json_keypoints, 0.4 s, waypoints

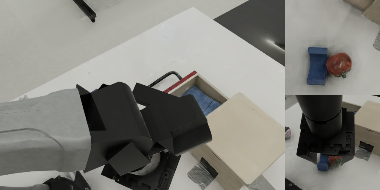R 154 -35 96, 29 17 -94, 50 -87 -1, 57. Camera 65 -168 585, 35 47 -81, 81 -59 0
{"arm": {"points": [120.2, -55.4, 209.3, 135.2, -1.5, 96.4, 173.6, -68.4, 95.9]}}

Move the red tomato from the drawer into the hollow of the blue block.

{"arm": {"points": [156.7, -44.1, 175.2, 183.4, 13.6, 66.4, 219.0, -54.8, 66.2]}}
